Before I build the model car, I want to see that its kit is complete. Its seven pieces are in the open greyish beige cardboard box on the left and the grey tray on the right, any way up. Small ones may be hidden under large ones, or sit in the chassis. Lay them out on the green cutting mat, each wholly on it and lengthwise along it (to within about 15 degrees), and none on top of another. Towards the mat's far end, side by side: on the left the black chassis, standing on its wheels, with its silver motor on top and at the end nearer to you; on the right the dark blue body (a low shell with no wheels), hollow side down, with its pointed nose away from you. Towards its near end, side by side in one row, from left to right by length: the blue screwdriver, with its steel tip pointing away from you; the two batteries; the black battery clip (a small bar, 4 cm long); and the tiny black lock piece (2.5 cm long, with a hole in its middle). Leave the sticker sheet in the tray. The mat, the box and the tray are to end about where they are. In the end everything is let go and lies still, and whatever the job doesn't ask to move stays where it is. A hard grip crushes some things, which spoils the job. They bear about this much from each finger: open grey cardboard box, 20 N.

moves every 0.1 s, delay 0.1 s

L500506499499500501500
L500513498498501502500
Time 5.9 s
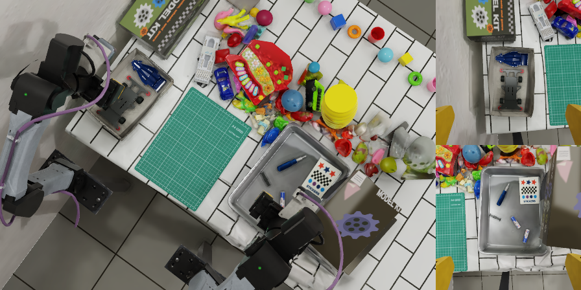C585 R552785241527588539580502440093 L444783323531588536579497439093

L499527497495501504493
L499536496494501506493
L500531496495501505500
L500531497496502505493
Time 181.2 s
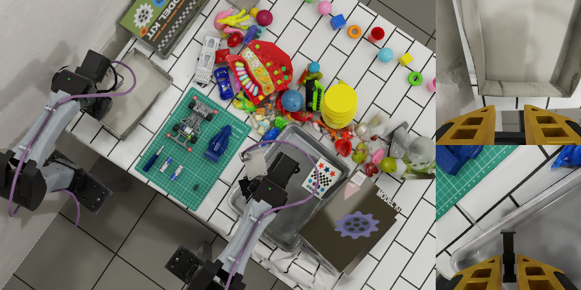C585 R537839259491598518595503530009 L431835312500600499582499442021

R474496492496522497492
R471495498499522496492
R471497499500526495492
R477498497501523495492
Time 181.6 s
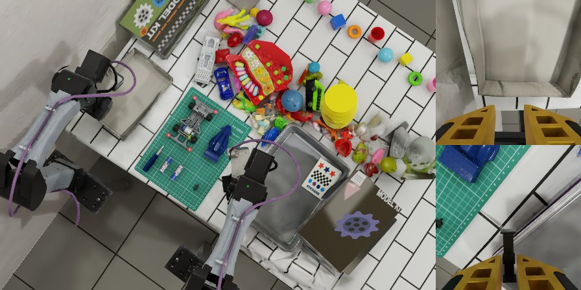C585 R525841257494599511599505510009 L431835312500600499582499442021

R474499501503524495492
R475500504505527494492
R481499504506523494492
R476500506508523494492
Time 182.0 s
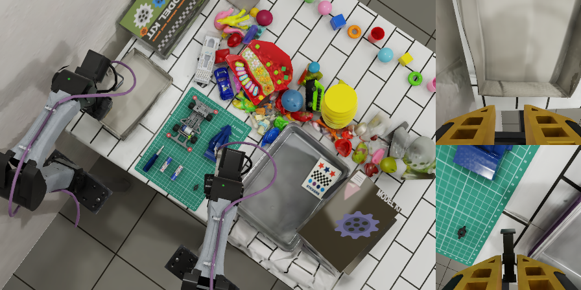C585 R516843256498600507600502493009 L431835312500600499582499442021

R475501507510526494492
R480501507509523494492
R476503508511524495492
R476504510512527495492
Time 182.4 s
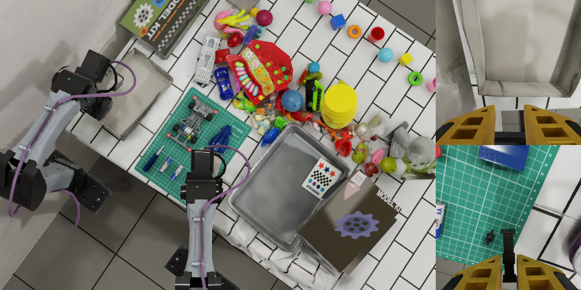C585 R503847256504600508597498474009 L431835312500600499582499442021

R480504509512524496492
R478504510512523497492
R481506510512524497492
R487505509510519497492
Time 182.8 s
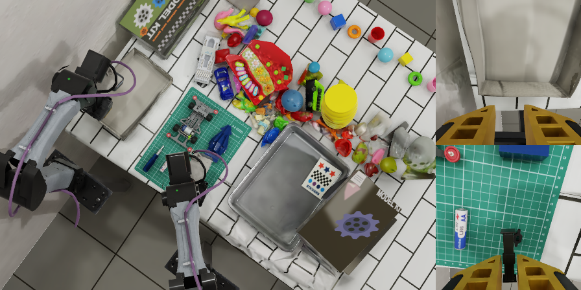C585 R494849256509599513590498457009 L431835312500600499582499442021

R492505507509515498492
R498502508508513498492
R501500507507509498492
R502499506506505498492
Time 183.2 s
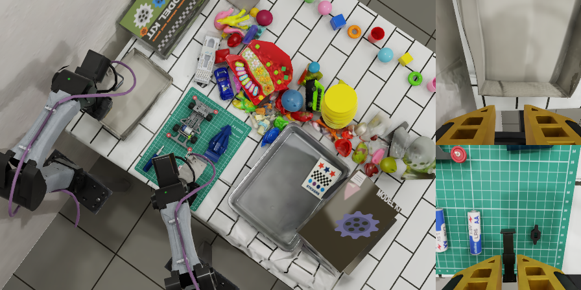C585 R489851257511598517584500445009 L431835312500600499582499442021

R504503505505503497492
R505507504504502497492
R505511504504502497492
R504513505504501497492
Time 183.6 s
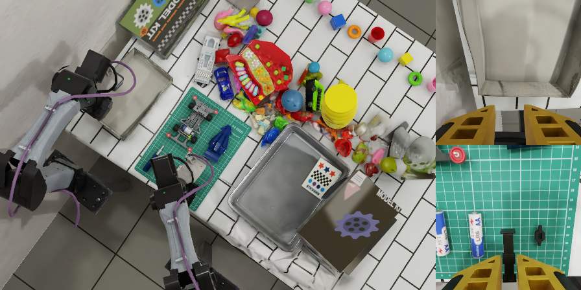C585 R489853257512598517582500443009 L431835312500600499582499442021

R504511506504501497492
R504507507504501498492
R504506507505501498492
R504506506505501498492
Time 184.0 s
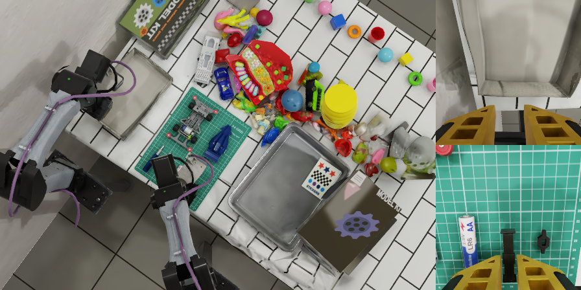C585 R489857257512598517582500443009 L431835312500600499582499442021

R504508505504501498492
R504505505504501498492
R504504506504501498492
R504503505504501498492
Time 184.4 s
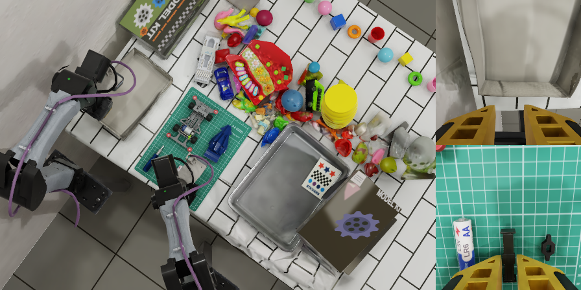C585 R489859257512598517582500443009 L431835312500600499582499442021

R504502505504501497492
R505501504503501497492
R505499504503501497492
R505499503503501498492
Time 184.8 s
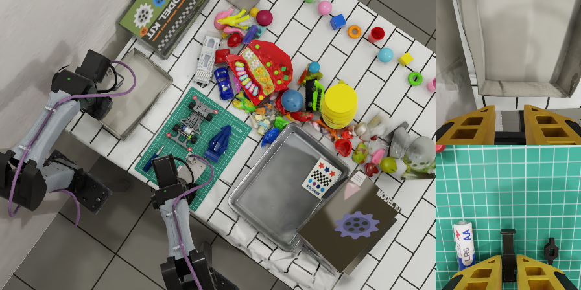C585 R489860258512598518582501442009 L431835312500600499582499442021

R505499503503501497514
R505499503503501497511
R504499503503501498509
R503499502
R501498502
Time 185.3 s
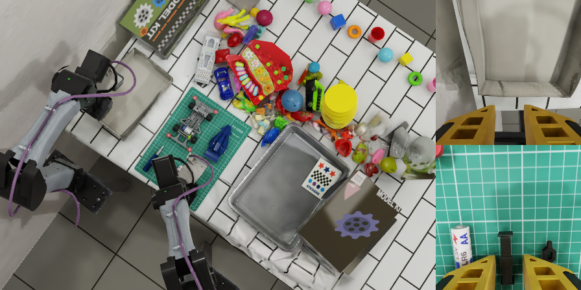C585 R490860258514597519581500442019 L431835312500600499582499442021

R501498502
R500498501
hold
hold
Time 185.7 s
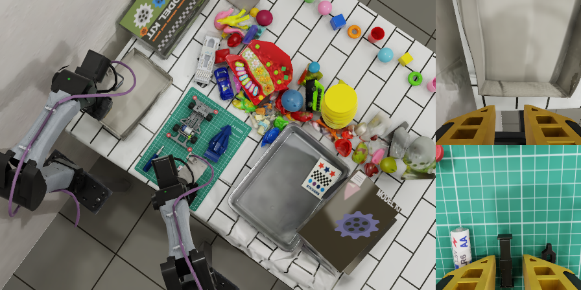C585 R490860258514597520581500442019 L431835312500600499582499442021

hold
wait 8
R500496499
R500491499
R505482496498500501500
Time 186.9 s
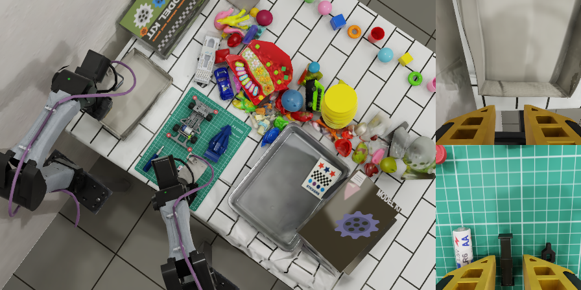C585 R490860259514597521581501442019 L431835312500600499582499442020

R511474493496500502500
R524467489492499504500
R533462488490498506500
R536466484488497507500
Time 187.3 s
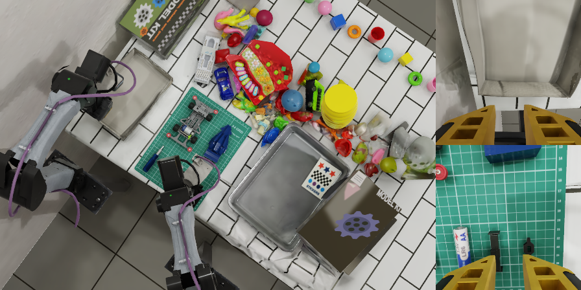C585 R495852258514597521579502439019 L431835312500600499582499442020

R532472480486494508500
R525478480486492509500
R513484484488492508500
R509485487490492508500
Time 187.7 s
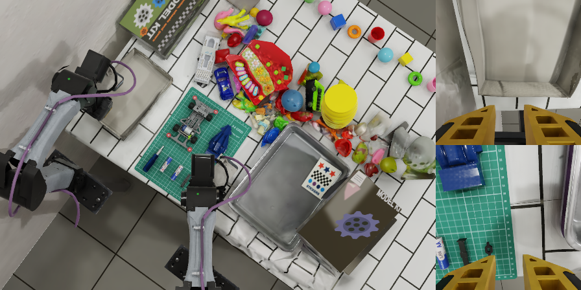C585 R509844254510599512577499437019 L431835312500600499582499442020

R507486489492493508500
R509486491493495508500
R509487493493496507500
R505489494494495507500
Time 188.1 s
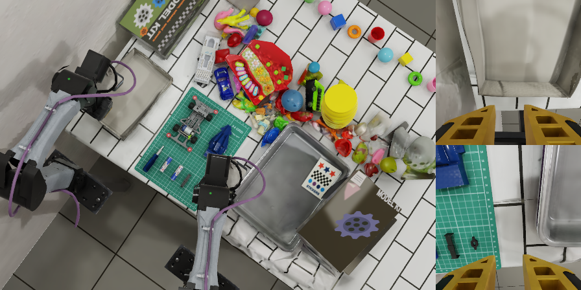C585 R514841251507600507579498439019 L431835312500600499582499442020

R502491495494495507500
R501494495494496507500
R501494495494497507500
R502495496494497507500
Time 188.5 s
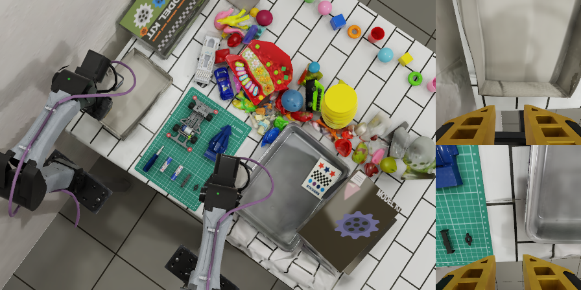C585 R516838250505600505580498440019 L431835312500600499582499442020

R502495497495497506500
R499496498495497506500
R497498498496497506500
R495498499496498506500
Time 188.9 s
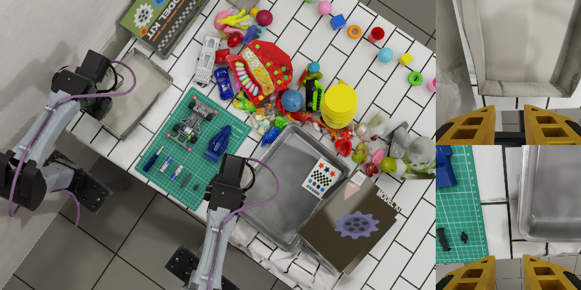C585 R518837249505600503580498441019 L431835312500600499582499442020

R495499500497498506500
R495499500497498506500
R495499501497498505500
R496499500498499504500
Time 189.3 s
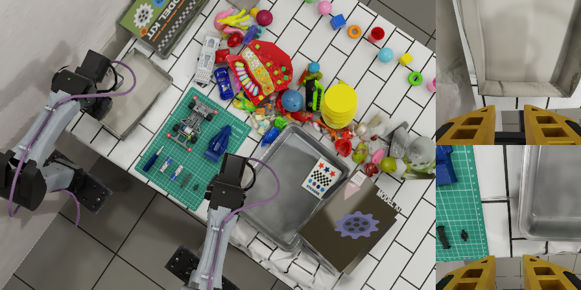C585 R518837249503600502581498441019 L431835312500600499582499442020

R497499499498499503500
R498499499
hold
hold
